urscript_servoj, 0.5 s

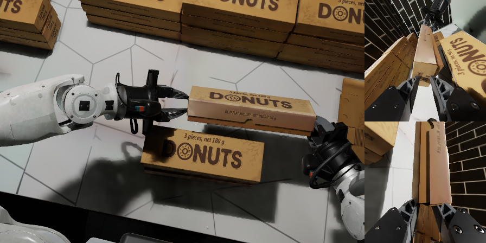R joints -135 -26 116 -127 -19 -4 22, 408 -244 194, 75 45 -48, 50 8 86, 21. L joints -2 -21 31 -116 -37 -8 -15, 386 53 183, 31 -83 -47, -89 -8 -45, 22. Camera 106 -7 1073, 26 6 -96, 23 -97 0
servoj([-2.3599, -0.4486, 2.0323, -2.2246, -0.3298, -0.0632, 0.3850]) # right
rq_move(188) # right
servoj([-0.0350, -0.3580, 0.5343, -2.0315, -0.6508, -0.1464, -0.2588]) # left
rq_move(185) # left

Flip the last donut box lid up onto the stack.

servoj([-2.5673, -0.8253, 1.7750, -2.2716, -1.0760, -0.1792, -0.4041]) # right
rq_move(191) # right
servoj([0.1560, 0.1098, 0.5584, -2.2728, 0.2198, -0.4162, 0.1911]) # left
rq_move(189) # left
